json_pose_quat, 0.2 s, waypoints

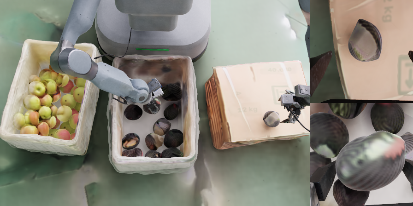R 289 5 129, -14 21 -97, 84 54 0, 85. L 377 555 318, 2 -33 -94, -100 0 -2, 100. Camera 933 -4 1924, -34 1 -94, -2 100 2
{"right": {"position": [0.289, 0.005, 0.129], "rotation": [0.112, -0.473, -0.871, -0.062], "gripper": 0.085}, "left": {"position": [0.377, 0.555, 0.318], "rotation": [0.111, 0.695, -0.699, 0.128], "gripper": 0.100}}

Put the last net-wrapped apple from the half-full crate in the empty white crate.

{"right": {"position": [0.288, 0.005, 0.120], "rotation": [0.107, -0.467, -0.876, -0.060], "gripper": 0.074}, "left": {"position": [0.379, 0.563, 0.315], "rotation": [0.108, 0.695, -0.699, 0.128], "gripper": 0.101}}
